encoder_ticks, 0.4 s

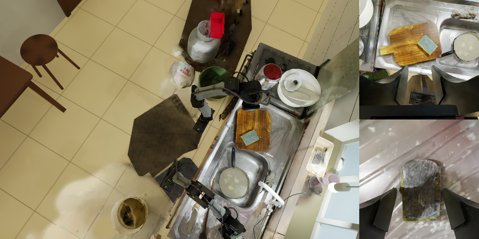R joints -9 125 75 3 16 15, 499 -348 28, 60 -37 -71, -51 -86 2, 86. L joints 24 70 106 -78 11 10, 238 309 414, 75 13 -65, 17 -99 -1, 44. Camera 111 -330 1638, -16 28 -95, 87 49 0
1944,3471,2900,2078,2229,2218,86,2326,2841,3250,1166,2173,2161,44

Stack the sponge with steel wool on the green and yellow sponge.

1939,3474,2885,2101,2214,2208,46,2326,2841,3250,1166,2173,2161,43
